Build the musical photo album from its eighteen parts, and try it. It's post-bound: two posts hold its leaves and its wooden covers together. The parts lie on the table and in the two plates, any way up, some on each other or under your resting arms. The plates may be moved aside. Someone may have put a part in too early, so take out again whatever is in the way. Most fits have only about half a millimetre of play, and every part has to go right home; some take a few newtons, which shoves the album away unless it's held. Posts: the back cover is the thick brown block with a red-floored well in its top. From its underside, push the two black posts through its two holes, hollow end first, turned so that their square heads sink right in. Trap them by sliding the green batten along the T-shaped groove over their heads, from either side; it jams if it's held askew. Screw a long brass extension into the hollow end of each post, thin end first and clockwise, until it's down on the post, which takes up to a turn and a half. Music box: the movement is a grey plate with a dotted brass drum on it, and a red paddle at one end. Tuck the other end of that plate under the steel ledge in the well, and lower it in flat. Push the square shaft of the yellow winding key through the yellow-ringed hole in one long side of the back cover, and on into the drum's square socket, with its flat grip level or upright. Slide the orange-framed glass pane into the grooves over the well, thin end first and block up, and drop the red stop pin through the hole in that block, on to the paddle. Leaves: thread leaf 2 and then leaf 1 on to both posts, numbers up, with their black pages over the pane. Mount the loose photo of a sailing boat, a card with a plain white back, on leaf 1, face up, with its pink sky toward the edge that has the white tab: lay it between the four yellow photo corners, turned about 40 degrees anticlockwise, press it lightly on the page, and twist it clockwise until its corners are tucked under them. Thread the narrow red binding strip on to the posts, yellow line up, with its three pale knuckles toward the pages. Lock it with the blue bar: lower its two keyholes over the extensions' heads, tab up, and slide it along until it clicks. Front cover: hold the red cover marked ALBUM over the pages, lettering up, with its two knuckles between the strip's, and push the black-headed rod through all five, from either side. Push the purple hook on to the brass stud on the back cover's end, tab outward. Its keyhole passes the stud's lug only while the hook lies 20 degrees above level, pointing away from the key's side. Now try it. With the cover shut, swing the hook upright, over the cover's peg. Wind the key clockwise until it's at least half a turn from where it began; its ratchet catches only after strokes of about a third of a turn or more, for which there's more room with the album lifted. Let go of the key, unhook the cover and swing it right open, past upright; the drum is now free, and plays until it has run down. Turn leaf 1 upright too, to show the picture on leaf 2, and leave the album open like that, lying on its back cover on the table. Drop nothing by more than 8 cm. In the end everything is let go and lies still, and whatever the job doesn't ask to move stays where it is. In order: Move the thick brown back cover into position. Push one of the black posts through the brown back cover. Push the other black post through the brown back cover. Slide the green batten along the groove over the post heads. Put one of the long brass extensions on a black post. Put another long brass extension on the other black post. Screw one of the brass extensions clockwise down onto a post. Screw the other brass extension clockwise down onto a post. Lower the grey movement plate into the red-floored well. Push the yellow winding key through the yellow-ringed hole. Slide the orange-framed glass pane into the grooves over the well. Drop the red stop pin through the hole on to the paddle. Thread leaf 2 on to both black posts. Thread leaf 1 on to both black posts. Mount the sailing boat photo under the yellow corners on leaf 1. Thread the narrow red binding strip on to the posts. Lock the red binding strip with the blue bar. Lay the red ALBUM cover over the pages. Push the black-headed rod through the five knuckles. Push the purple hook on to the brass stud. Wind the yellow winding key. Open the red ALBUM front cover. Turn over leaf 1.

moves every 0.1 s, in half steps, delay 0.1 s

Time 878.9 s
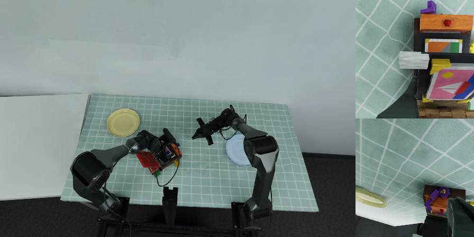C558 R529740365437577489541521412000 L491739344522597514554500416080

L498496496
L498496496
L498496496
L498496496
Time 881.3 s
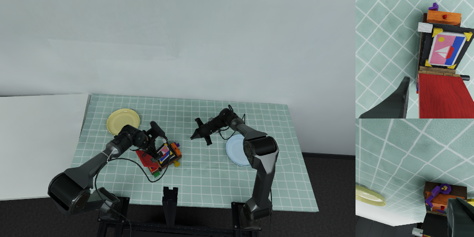C558 R525738363438578489543523413000 L479717342523595520564500423097

R460488470508496496500 L442458530514468495500
R468492476508496496500 L449464525514472495500
R464488470508496496500 L443466520514468497500
R460486468510496495500 L435466516514464497500
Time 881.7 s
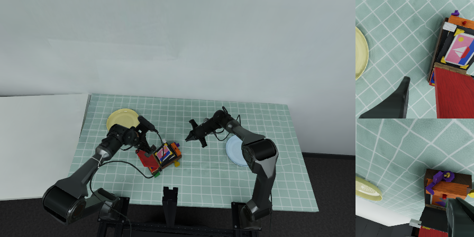C558 R519735359439579490546525415000 L472712346523593529574502433097

R468490476510498495500 L445472513510470497500
R468488474510496495500 L440472510512468497500
R468488470510496495500 L432468506512464497500
R477492477508498498500 L444474505510470497500
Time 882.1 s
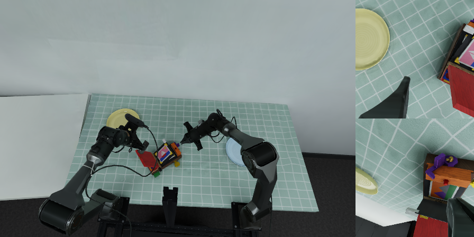C558 R513732355441580492549528418000 L462707347519590539585504447097

R479494479506498498500 L440472502512468497500
R483494481506498498500 L434470496514464497500
R489498489 L446476497512470499500
R491498491 L448476495512470499500
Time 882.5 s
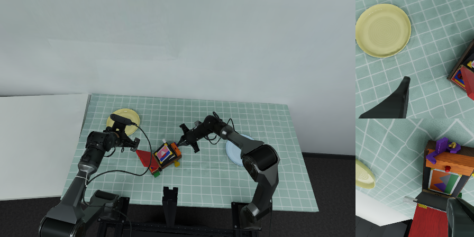C558 R509730351442581493551530420000 L452702347513587548593505465097

R494502494504500500500 L449478493512470499500
R496502494 L449478491512470497500
R496502494 L455480493510474499500
R496502496 L461484492508478500500
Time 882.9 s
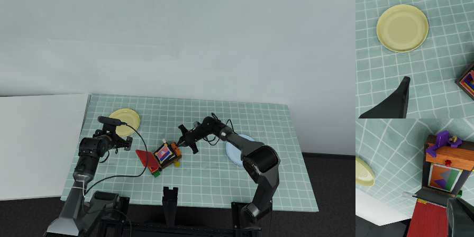C558 R508729350442581493552531420000 L444698345506583555598506480097

R496502498 L468486494506482500500
R498502498 L476490498506486500500
R500502498504502498500 L482492499504488502500
R500502500 L484494499504490502500
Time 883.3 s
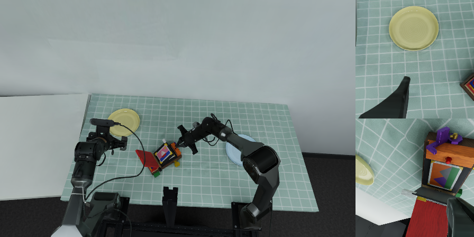C558 R507729349442581494552531420000 L440696343502582558599505489097

R500504500 L482492499504490502500
R500506500 L484492497504490500500
R502506502 L484494499504490500500
R502506502 L488494501504492500500
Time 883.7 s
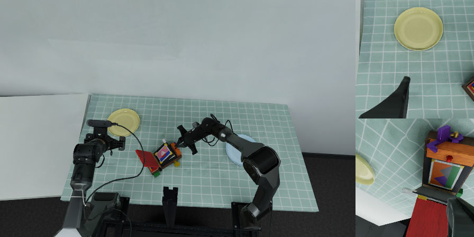C558 R507729349442581494552532420000 L438695342499581559600505494097

R502506502 L490496501504494502500
R502506502 L492496502
R502506502 L492496502
R502506502 L494496504
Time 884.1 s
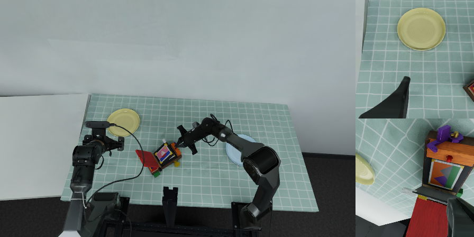C558 R507729349442581494552532420000 L437695342498580560600505497097

R502504500 L494496506
L496496506
L496498506
L496496506
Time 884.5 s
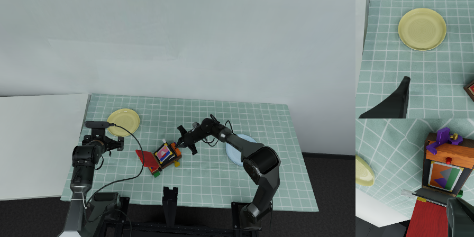C558 R507729349442582495552532420000 L436695341497580560600505498097

L496496506
L496496506
L498496506
L498496506
L498496506
L498496506
L498496506
L498496506
L498496504
L500496504
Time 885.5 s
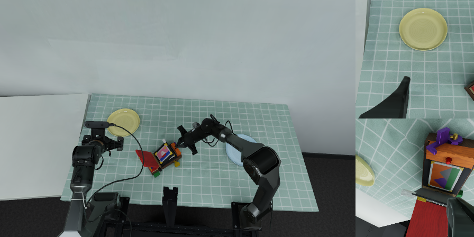C558 R507729349442582495552532420000 L436695341497580560600506498097

L500496504
R492516500 L500496504
R484532503500500502500 L500496504
R478546501 L500496504
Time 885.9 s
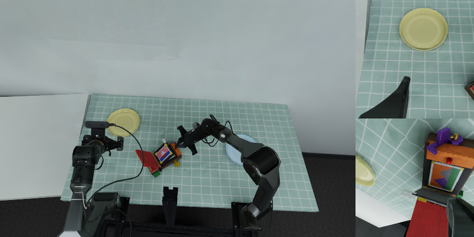C558 R507730349442582496552533421000 L436695341496580560600506498097

R474558502 L500496504
R472540498 L500496504
R472520494 L500496504
R473496490 L500496502
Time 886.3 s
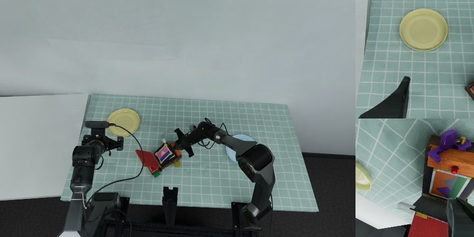C558 R503736348442582496552533421000 L436694342496579561600506498097

R475482492
R475474492
R475468490
R471464488
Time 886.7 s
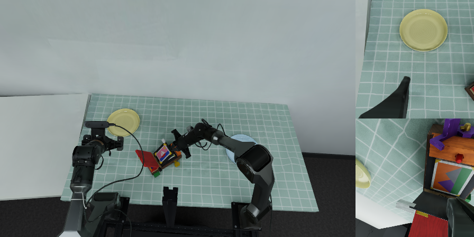C558 R500735347442582496551532420000 L436694342496579561600506498097

R471464486
R469466482
R469468480
R469472478498498502500
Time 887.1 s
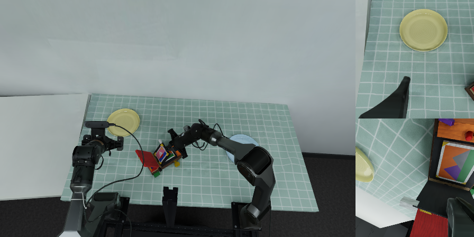C558 R495730344442582497550533420000 L436694342496579561600506498097

R469474478
R467478478
R465480478
R465482478
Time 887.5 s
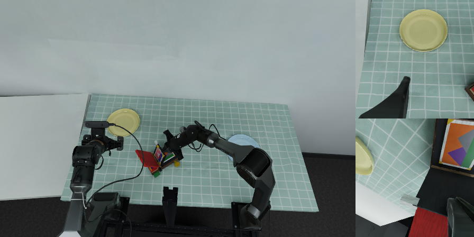C558 R491727341442581497550533420000 L436694342496579561600506498097

R467486480
R488490493
R506494506
R521488511
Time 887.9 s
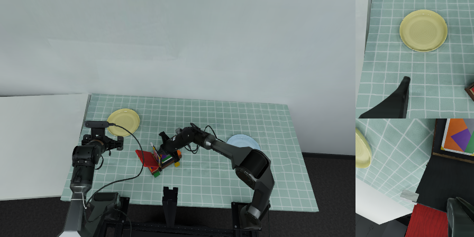C558 R487725338442581496551533420000 L436694342496579561600506498097

R527476510
R528470506
R528472500
R522478499
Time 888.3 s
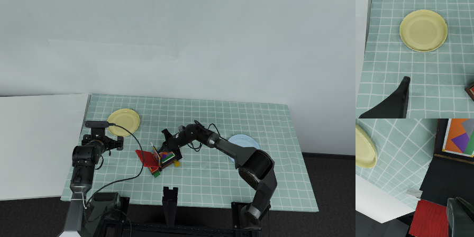C558 R490722340441581497550534420000 L436694342496579561600506498097

R518484499
R516490499
R512492499
R510494499
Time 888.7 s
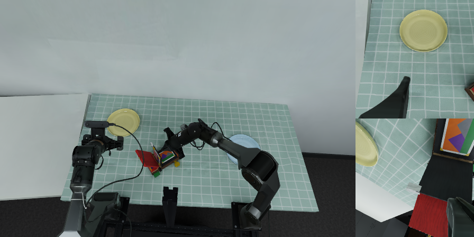C558 R492719340441581497551534421000 L436694342496579561600506498097

R508494500
R508496500
R506498500
R506498502
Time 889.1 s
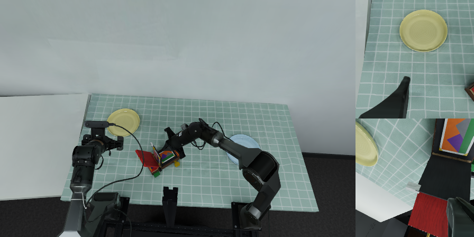C558 R493718340441581497551534421000 L436694342496579561600506498097

R506500500
R506498500
R504500500
R504500500
R506500500
R504500500
R504500500
R506500500
R506500500
R504500500
R520492505506494498500
R537486508514490497500
R561478512524482495500
R575474515531476490500
R559480510525482490500
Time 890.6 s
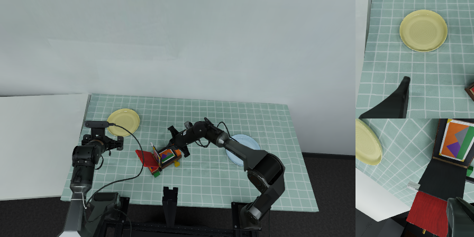C558 R498715342442581501555540427000 L436694342496579561600506498097

R563480508525480488500
R573480507529478486500
R561486506521482489500
R566484506525480486500
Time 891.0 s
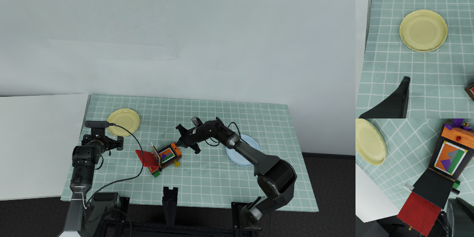C558 R509711344446583509564548440000 L436694342496579561600506498097

R574484503527478484500
R560488502521482489500
R566488500523480485500
R574486497527478482500
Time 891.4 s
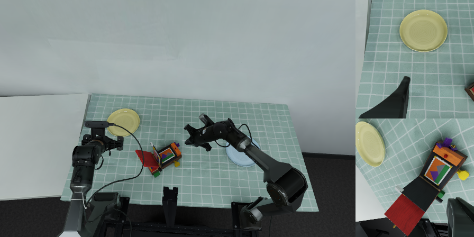C558 R519708345449585516572551453000 L436694342496579561600506498097

R560490498521482485500
R564490498523480481500
R574490495525478478500
R562492494519482481500
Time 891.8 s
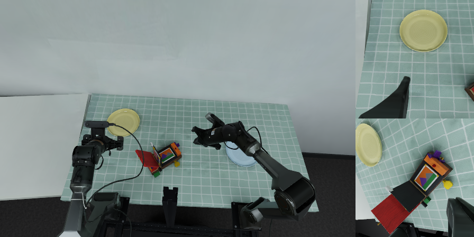C558 R529705345454586523580551468000 L436694342496579561600506498097

R566492492521480479500
R573492489523480477500
R560496492519484481500
R565496488519482477500
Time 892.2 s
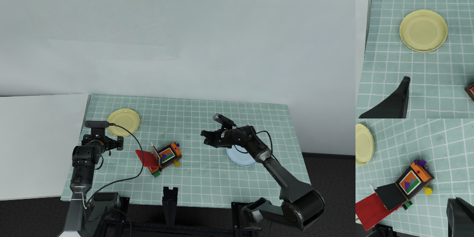C558 R539703344460587530587546483000 L436694342496579561600506498097

R573496485522480473500
R559498488517484479500
R563498486516482475500
R571498482518480471500
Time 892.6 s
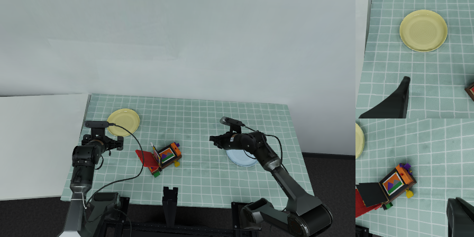C558 R549701342467587537593537496000 L436694342496579561600506498097

R557498484514484475500
R557500482512486475500
R555502483512486475500
R555502483510486475500
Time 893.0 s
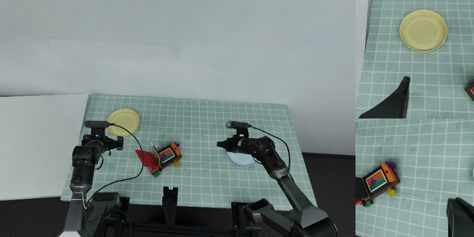C558 R558700340475586543597525507000 L436694342496579561600506498097

R549502485509488477500
R541502485507490480500
R535502488505492484500
R525504490503494488500
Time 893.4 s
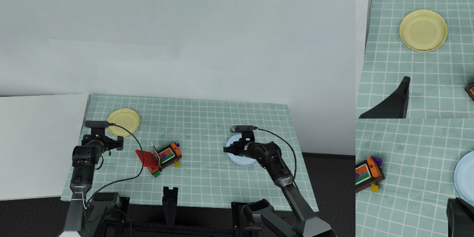C558 R566700338481586548598514514000 L436694342496579561600506498097

R522504493501494490500
R520504493501494490500
R520502493501496490500
R518502493501496490500
